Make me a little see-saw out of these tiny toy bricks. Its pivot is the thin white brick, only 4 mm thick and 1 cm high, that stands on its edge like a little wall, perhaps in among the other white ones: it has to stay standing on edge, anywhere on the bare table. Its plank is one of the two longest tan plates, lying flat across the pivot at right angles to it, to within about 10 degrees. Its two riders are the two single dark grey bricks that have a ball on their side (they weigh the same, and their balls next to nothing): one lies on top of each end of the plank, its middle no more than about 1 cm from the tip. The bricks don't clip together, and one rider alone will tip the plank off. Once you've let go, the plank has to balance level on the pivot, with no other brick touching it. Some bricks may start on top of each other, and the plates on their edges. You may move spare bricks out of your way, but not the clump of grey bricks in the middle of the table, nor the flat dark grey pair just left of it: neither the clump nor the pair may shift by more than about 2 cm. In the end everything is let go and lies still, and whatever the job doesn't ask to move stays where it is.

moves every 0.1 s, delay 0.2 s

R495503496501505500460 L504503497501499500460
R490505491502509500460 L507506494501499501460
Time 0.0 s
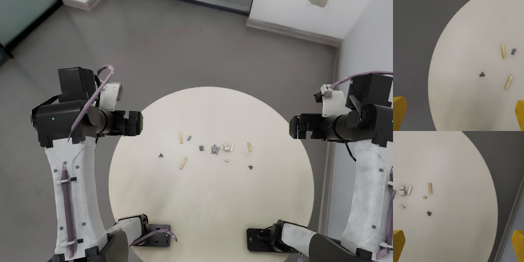C562 R584637324501589545600500498094 L448634328502587549600500496094

R481524492498519501460 L513530499495497501460
R475538495494529502474 L516551507489495500476
R472561499487539504486 L518573511482493499488
R473575503482546504500 L519583513479491499500
R473578503483549506500 L520583511479490500500
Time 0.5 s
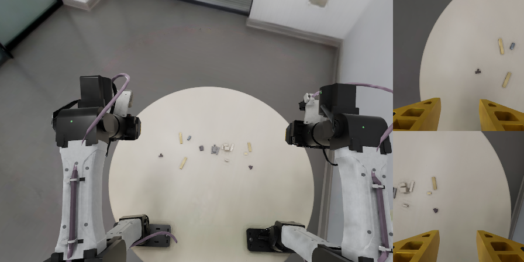C562 R575648322505592538599501486030 L454645328502590543600500495031

R471574501486551506500 L521579508481490500500
R471565498490550507500 L518573505483490500500
R472562498492548508500 L517570504484490500500
R478556496493542508500 L513561501486491500500
R480549495494537509500 L510553499488492500500
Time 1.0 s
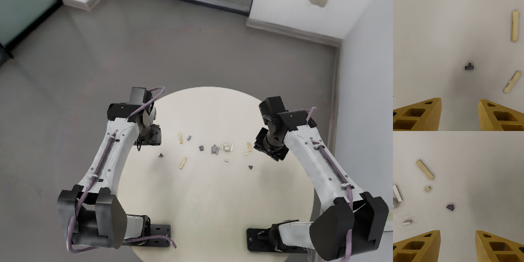C562 R562680322511599510579497439029 L463678332500599517600499503031

R489539496495531509500 L501542498490493500500
R496533497496527508500 L496535498492493499500
R498526497497520507500 L497528497494495499500
R498521497498516505500 L500524496495497499500
R495514497498509504500 L503518496497499499500
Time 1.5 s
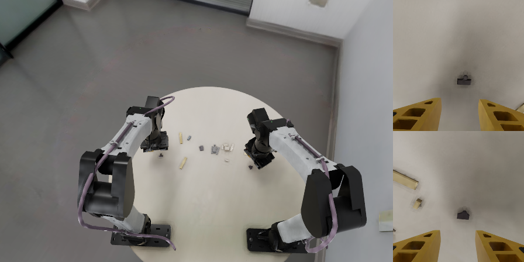C562 R558698322504600500550498413029 L465697333499600502599501511031

R494510498499505503500 L505514496
R495507499499503502500 L504510497
R496506499499503501500 L503509498
R497505500499503501500 L503508498
R498504500 L503508497
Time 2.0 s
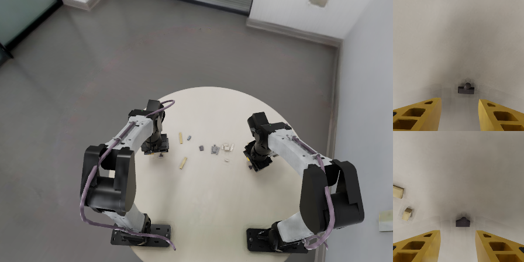C562 R557703321501600498543498410029 L465702332499600501599501513031

R498503500 L503507497
R498502500 L503506497
R498502500 L503506498
R498502501 L503506498
R498502501 L503506498
R498502500 L503506498
R498502501 L503505498
R498502500 L503506498
R498502501 L503505498
R498502501 L503504498
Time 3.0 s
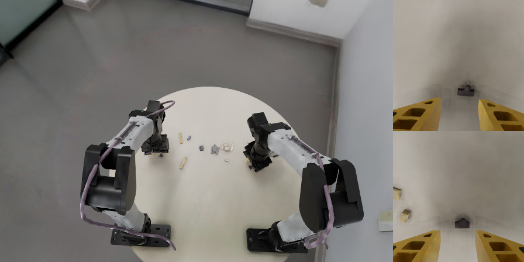C562 R557703320501600498542497410029 L465702332499600500599501514031

R498502501 L502503498
R498502501 L503503498
R498502501 L503503498
R498501500 L503503499
L503503499
L502503499
L502503499
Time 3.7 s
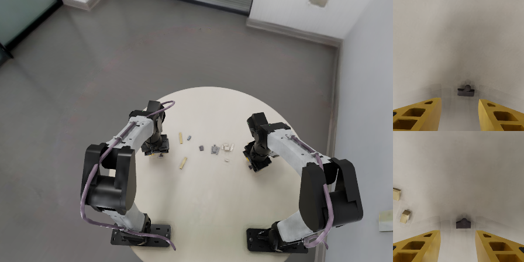C562 R556704321501600497541497409029 L465703332499600500599501514031

L503503499
L503503498
L502503498
L502503499
L503503499
L503503498
R499504498 L503507498499505499500
R499508497 L504511497499508499500
R499506497 L504510496498508499500
R498506496 L505509495498507500500
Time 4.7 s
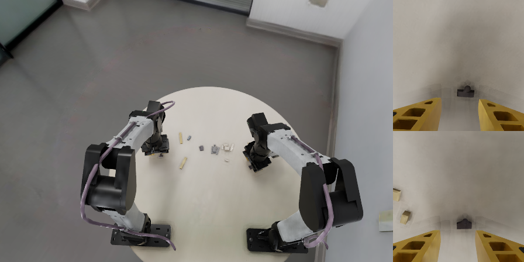C562 R556704321500600498540498408029 L465703332499600500599501513031

R498506497 L505509496499506500500
R498506496 L504509496499505500500
R498506497 L503509496499503500500
R498506497 L503509497
R498506497 L503509497499499500500
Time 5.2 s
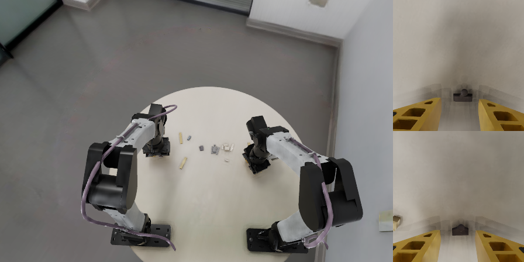C562 R556707319500600498540498408029 L466706331499600500600501507031

R498506498 L502509498498497500500
R498504499 L502507498498497500500
R499502499 L502505498
L502503499
L502502499
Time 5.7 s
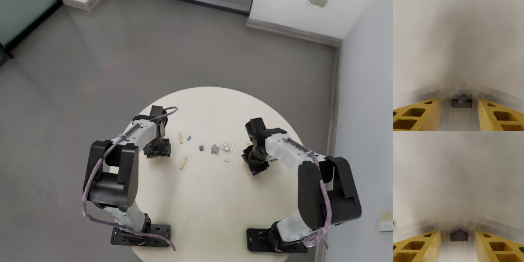C562 R556709319500600498540498408029 L467708330499600499600501509031

L502502499
L502502499
L502502499
L502502499
L501502500
L501502500
L501502499
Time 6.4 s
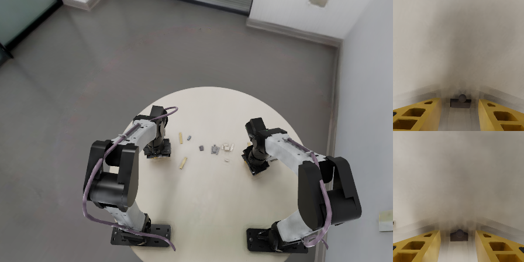C562 R556709319500600498540498408029 L467708330499600499600501509031

hold
hold
R499501499500499500480 L500501500500500500479
R499501499500499500480 L500501500500500500479
R499501498500499500491 L500501500500500500491
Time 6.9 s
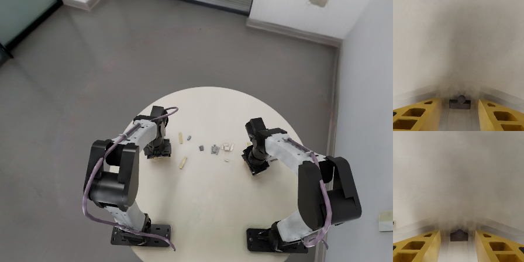C562 R556709319500600498540498408018 L467709330499600499600501509020

R499501497 L500501499500500500495
R499501497 L500501499500500500495
R499501497 L500500499500501500495
R499501497499499499505 L501481511506501499505
R499501497 L502462522512502498500
R499501498 L508450519513510498500
R499501498 L515443515512518499500
R500501498 L531452493505526500500
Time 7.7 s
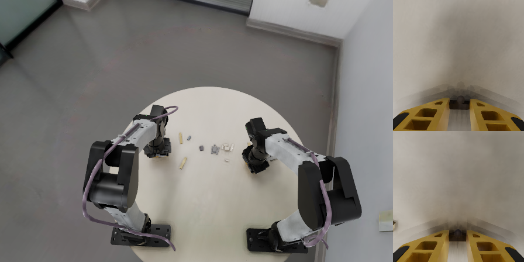C562 R556709319500600499540499408013 L467705332499600501600501509016

R500501498 L543463476500531500500
R499501498 L546477473500529500500
R499501497 L543485480503526499500
R499501497 L530503487502521499500
R499501498 L518518489500517500500
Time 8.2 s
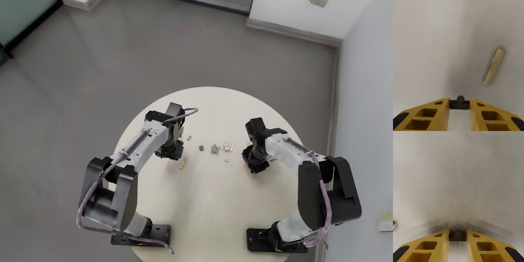C562 R556709319500600499540499408013 L483693323500600501596500472016

R499501498 L506525493499512501500
R499501498 L501526494497509502500
R500501498 L498520495497504502500
R500501498 L498513497498501501500
R499501497 L499506499
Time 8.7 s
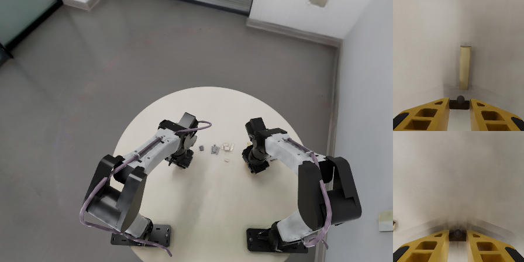C562 R556709319500600499540499408013 L487701320500600500591500459016

R499501498 L499504500
R500501498 L499502499
R499501497
R499501497
R500501498
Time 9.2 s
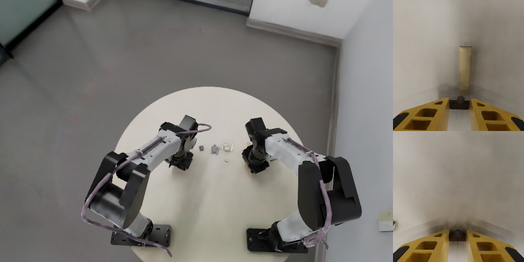C562 R556709319500600499540499408013 L487703319499600499591500459016

R499501498
R499501497
R499501498
R499501498
R499501498 L501504500
R499501497 L501506499
R500501498 L501507498
R500501498 L502507497
R499501498 L503507498
R499501497 L502507498
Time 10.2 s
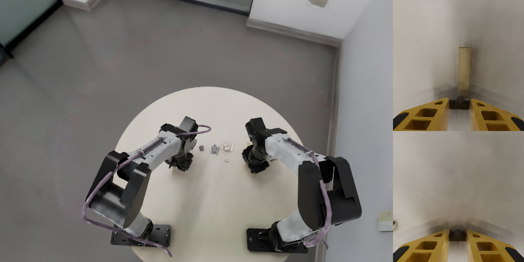C562 R556709319500600499540499408013 L487705319499600500591500459016

R499501498 L501506498
R499501498 L501504499
R499501498 L501502499
R499501498
R499501497
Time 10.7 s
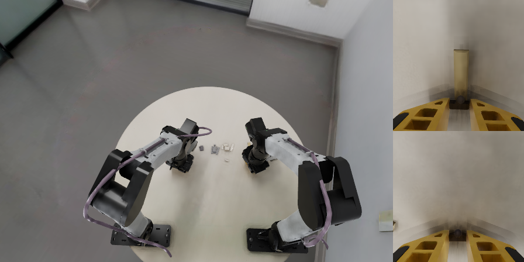C562 R556709319500600499540499408013 L487707318499600499591500458016

R500501498
R499501498
R499501497
R500501498
R499501498
R499501498 L500500500500499500518
R500501498 L500500500500500500518
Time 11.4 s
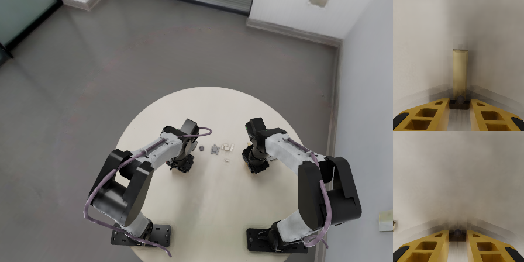C562 R556709319500600499540499408014 L488708318499600499591501459016

R500501498 L500500500500500500511
R499501498
R499501497
R499501498
R497481509506499501500 L505480511506501497500
R494461521512499503500 L509461522511502494500
R492457520512488502500 L500448521511493494500
R491458517510477501500 L490441518511484494500
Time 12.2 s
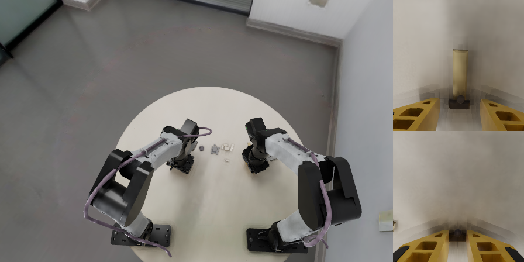C562 R556708319500600499540499408014 L488707318499600500591500459034

R487468506504464499500 L461454491503474498500
R483474498499456497500 L438467469496468501500
R476480502500451498500 L427476466497467501500
R472486508500448499500 L427482470500470500500
R471490510500447499500 L428485476502470500500
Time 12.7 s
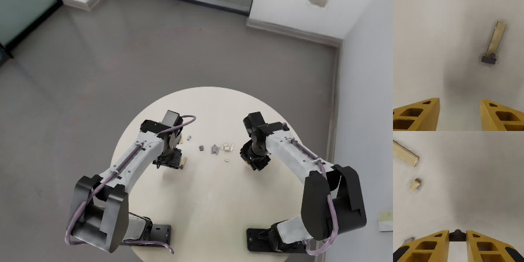C562 R552699319500600500566500425014 L475691315500600500599500484034

R470491509501446500500 L428486475502470500500
R469489510502446501500 L433484481503473501500
R469488510502446501500 L438481486505477502500
R468489510502446501500 L455492492504483502500
R468490509502445501500 L468500497504487502500
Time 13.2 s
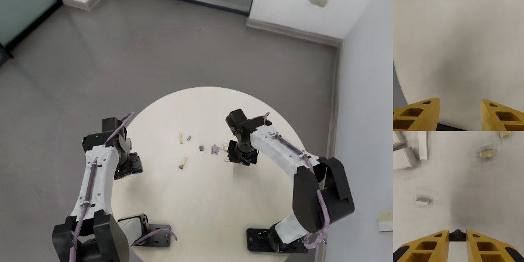C562 R540697320501600497599499486014 L442686305500600500593500537034

R468490509502445501500 L485509499500493500500
R468490509502445501500 L497516496496496498500
R467490509502445501500 L501514495496498498500
R467490509502445501500 L500507497
R467490509502445502500
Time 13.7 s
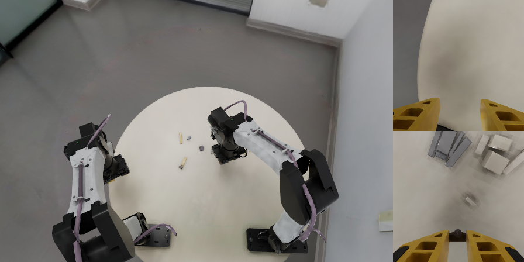C562 R528696322501600497587500549014 L435690304501600498588500547034

R468490509502445502500
R468491508502445501500 L499499499
R468491508502445501500 L498499499
R467491508502445501500
R468491508502445501500 L499498500
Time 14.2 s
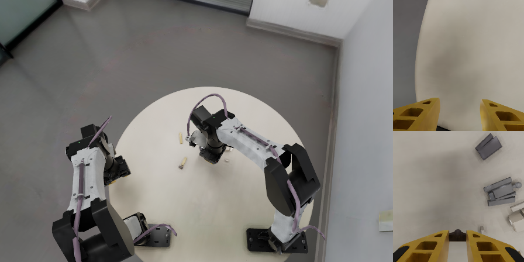C562 R518695324501600497545502589014 L436691304501600498588500547034

R467492508503445501500
R468493507502445501500 L499498500
R468494507502444501500 L499498500
R468495507502444501500 L499498500
R468497507502444501500 L499498500
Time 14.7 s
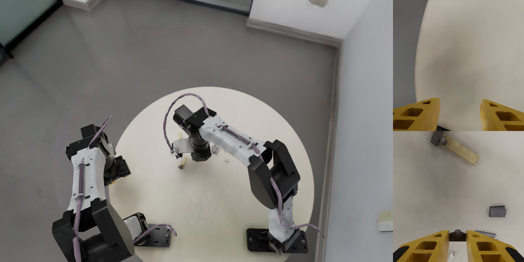C562 R506695327501600498482503598014 L436691304501600498588500547034

R468499506502444501500
R474507507503447501500
R480514507503449501500
R491517504502458500500
R498517502501467499500
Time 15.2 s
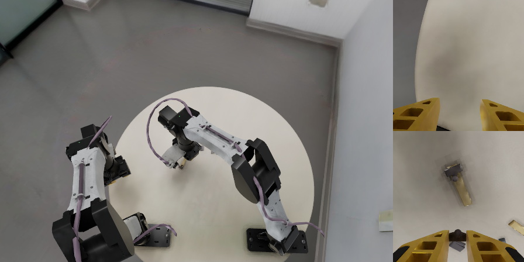C562 R495697329501600498427502568014 L436691304501600498588500548034

R501514499500480498500
R502512497499489497500
R501510498500494498500
R501509498500496498500
R502506498500497498500
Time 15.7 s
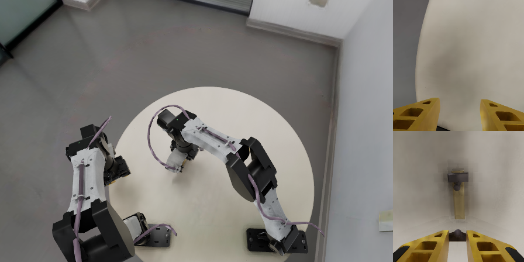C562 R493702330501600499410501544014 L435690304500600499588500548034

R501504499500497498500
R501504499500497498500
R501504499500497499500
R501504499500497498500
R501503499500497498500
R500502499500497498500
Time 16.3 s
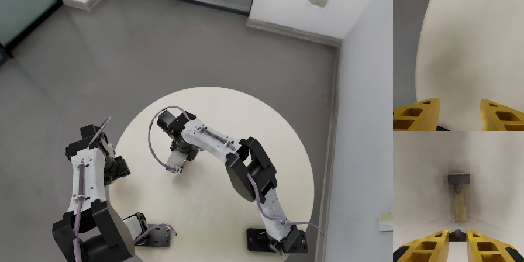C562 R493704330501600499410501544014 L435690304500600499588500548034

R500503499500497498500
R500502499500497499500
R500502500500497499500
R501502499500497499500
R501502499500497498500
R501502499500497498500
R500502499500497499500
R500502499500497499500
R500502499500497499500
R500502499500497499500
R501502499500497498500
R500502499500497498500
R500502499500497499500
R500502500500497499500
R500502499500497499500
R500502499500497499500
R500502499500497499500
R500502499500497499500
R499505499500497498500
R498507499500497499500
R498508499
R498507499
R499508498
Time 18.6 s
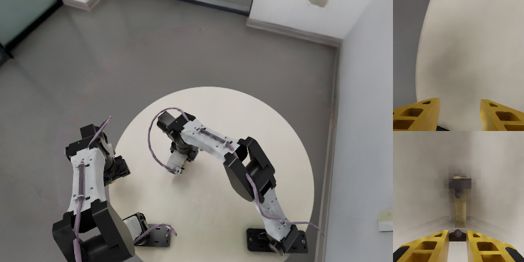C562 R492705329501600498409501542014 L435690304500600499588500548034

R499509498
R500509498
R501507499
R501504499
R501503499
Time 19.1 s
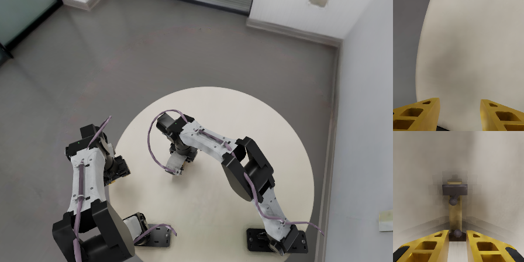C562 R492707329501600499409501542014 L435690304500600499588500548034

R501503499
R501502499
R501502499
R501502500
R501502499
R501502500
R501502500
hold
R501502500
R501502500
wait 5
R499500499500500499519
R500500499500500499519
